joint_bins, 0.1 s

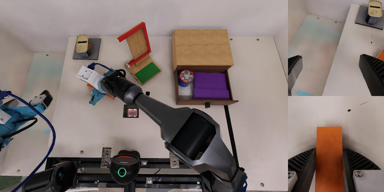R joints 50 132 -102 14 32 -22, 348 190 19, 25 51 -82, 90 -43 0, 38. L joints 16 46 -29 0 27 1, 255 366 157, 73 22 -65, 29 -96 0, 93. Camera 142 -26 585, 28 1 -96, 0 -100 -1

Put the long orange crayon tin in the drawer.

127 121 131 124 132 136 69 128 128 128 128 128 128 253
